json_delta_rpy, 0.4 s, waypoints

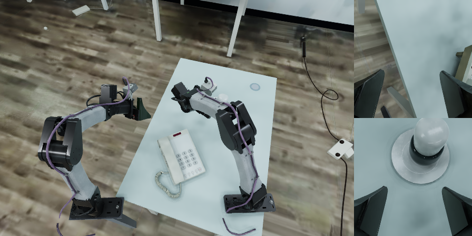R 450 -179 82, 56 -65 -52, -74 -67 4, 86. L 406 134 94, 41 -73 -54, -57 -67 47, 87. Camera -144 -31 905, 54 0 -84, -3 -100 -2

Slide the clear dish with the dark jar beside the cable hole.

{"right": {"position": {"x": -7.7, "y": -3.1, "z": -11.3}, "rotation": {"roll": -4.0, "pitch": -5.1, "yaw": -8.4}, "grip": 1.00}, "left": {"position": {"x": -0.7, "y": -4.3, "z": 28.0}, "rotation": {"roll": -2.1, "pitch": -3.2, "yaw": -0.7}}}
